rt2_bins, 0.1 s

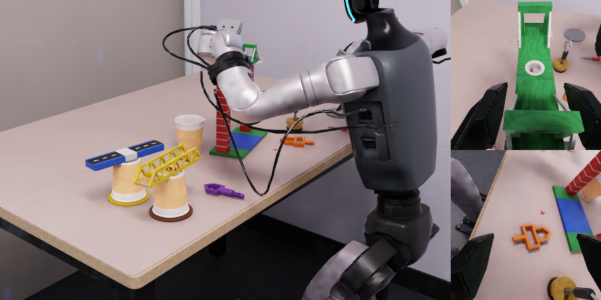R 202 -168 109, 9 85 -52, 92 12 37, 81. L 344 2 200, 23 -86 -44, -96 -27 1, 56. Camera -489 1169 564, 55 -75 -37, -80 -60 1

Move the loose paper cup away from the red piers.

0 128 128 128 128 128 128 1 127 132 134 128 127 128 77
